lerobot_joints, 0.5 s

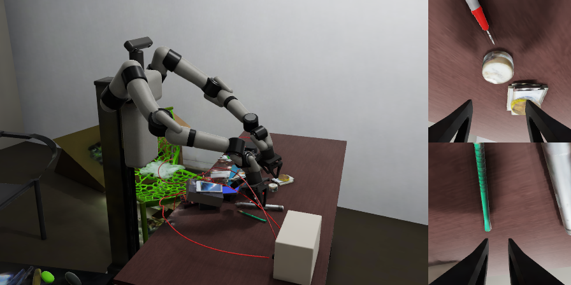R joints -47 23 -41 -59 -78 -42 -51, 595 -191 56, 32 -10 -94, 32 95 1, 20. L joints -58 7 -64 -56 -45 4 -74, 577 58 77, 19 23 -95, -76 65 0, 52. Camera 930 -1583 823, -33 88 -34, 94 35 0
{"right_j1.pos": -47.2, "right_j2.pos": 23.4, "right_j3.pos": -40.9, "right_j4.pos": -59.2, "right_j5.pos": -77.8, "right_j6.pos": -42.2, "right_j7.pos": -50.8, "right_grip.pos": 22, "left_j1.pos": -57.7, "left_j2.pos": 6.7, "left_j3.pos": -64.2, "left_j4.pos": -56.5, "left_j5.pos": -44.7, "left_j6.pos": 4.4, "left_j7.pos": -73.5, "left_grip.pos": 57}

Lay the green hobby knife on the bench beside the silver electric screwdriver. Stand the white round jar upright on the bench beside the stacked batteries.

{"right_j1.pos": -51.1, "right_j2.pos": 30.2, "right_j3.pos": -44.8, "right_j4.pos": -71.6, "right_j5.pos": -64.7, "right_j6.pos": -39.2, "right_j7.pos": -61.7, "right_grip.pos": 23, "left_j1.pos": -64.1, "left_j2.pos": 16.5, "left_j3.pos": -67.8, "left_j4.pos": -71.0, "left_j5.pos": -37.5, "left_j6.pos": 9.4, "left_j7.pos": -78.1, "left_grip.pos": 59}
